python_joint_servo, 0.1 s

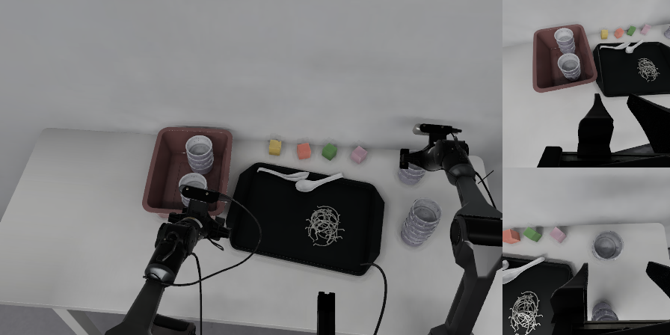R joints -2 114 -92 -1 42 1, 509 -314 138, 49 -1 -87, -3 -100 -1, 99. L joints -9 54 -37 -5 36 7, 256 243 207, 64 -16 -75, -24 -97 0, 50. Camera -322 98 1237, 58 4 -81, 7 -100 0
right.servo_j([-0.035, 1.993, -1.598, -0.013, 0.730, 0.009])
right.gripper.move(0.099)
left.servo_j([-0.160, 0.936, -0.644, -0.089, 0.629, 0.114])
left.gripper.move(0.050)

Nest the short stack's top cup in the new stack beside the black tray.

right.servo_j([-0.036, 2.057, -1.671, -0.012, 0.717, 0.005])
